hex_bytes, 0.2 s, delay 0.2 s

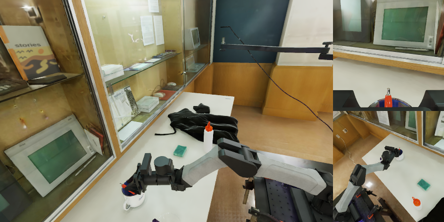R -212 611 488, -99 7 10, 10 0 100, 33. Camera 707, -3 46 89, 100 7 0

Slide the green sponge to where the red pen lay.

8FC8127F17F48347FA916
